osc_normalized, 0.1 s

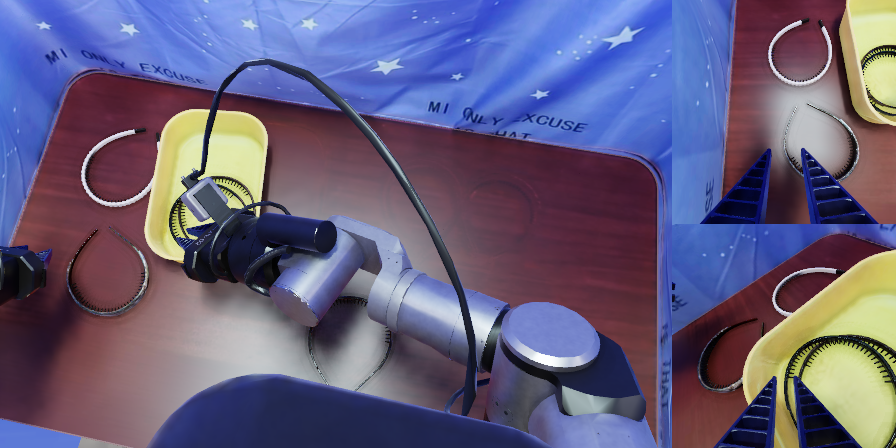R 347 259 58, 18 81 -55, 86 -40 -30, 19. L 269 430 119, 56 4 -83, 6 -100 0, 32. Camera 141 -9 878, 31 7 -95, 21 -98 0

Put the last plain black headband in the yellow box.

[0.004, -0.003, 0.000, 0.000, 0.000, 0.000, 0.62, 0.000, 0.000, 0.000, 0.000, 0.000, 0.000, 0.38]
